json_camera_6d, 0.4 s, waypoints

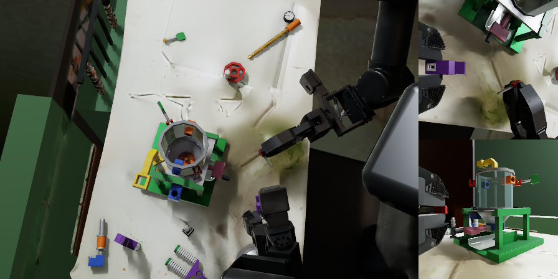R 132 25 1043, -90 43 -11, 2 29 96, 11. L 120 168 1005, -7 -22 97, 98 -19 2, 20. Camera 1105, 0 -30 -96
{"right": {"position": [0.132, 0.025, 1.043], "rotation": [-0.442, -0.856, 0.266, 0.016, 0.289, 0.957], "gripper": 0.011}, "left": {"position": [0.120, 0.168, 1.005], "rotation": [-0.179, -0.956, -0.232, 0.982, -0.189, 0.023], "gripper": 0.020}}

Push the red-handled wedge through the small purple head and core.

{"right": {"position": [0.132, 0.025, 1.042], "rotation": [-0.442, -0.857, 0.265, 0.015, 0.288, 0.957], "gripper": 0.000}, "left": {"position": [0.127, 0.175, 0.980], "rotation": [-0.026, -0.881, -0.472, 0.998, -0.053, 0.044], "gripper": 0.006}}
